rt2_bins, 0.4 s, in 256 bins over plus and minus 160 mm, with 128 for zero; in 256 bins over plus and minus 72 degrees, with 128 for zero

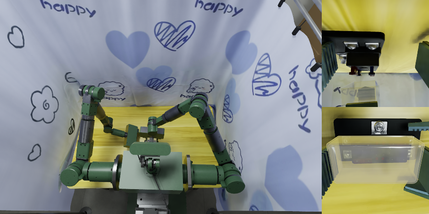R 269 33 62, -7 6 -100, 4 100 6, 66. L 280 86 22, 0 -80 -60, 100 0 0, 66. Camera -158 -47 1252, 50 2 -86, 3 -100 -1

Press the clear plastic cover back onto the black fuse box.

0 130 130 125 128 128 128 95 128 128 128 128 128 128 58
